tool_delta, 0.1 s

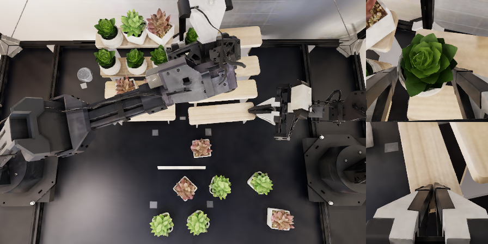R 205 646 171, -86 49 11, 13 1 99, 0. L 26 491 291, -19 72 66, 97 3 24, 52. Camera 713, 0 98 21, 100 0 0

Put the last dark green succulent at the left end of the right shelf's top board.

R495498501501498500500 L516498495500503494477
